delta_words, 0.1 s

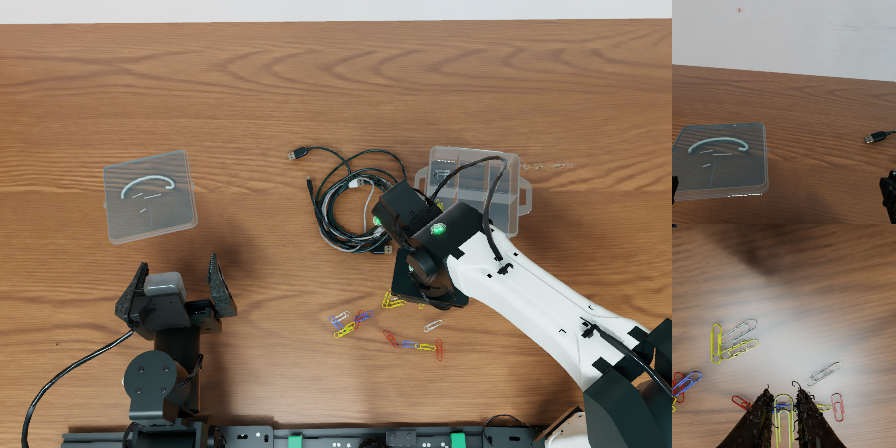R 102 818 185, -1 100 0, 98 1 -19, 7. L -238 731 200, -11 13 99, 99 -2 11, 86. Camera 897, -3 94 34, 100 3 0

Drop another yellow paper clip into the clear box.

R right 11 up 2 away 39 tipnear 1 ccw 2 tipright 1 close 7 L tipaway 0
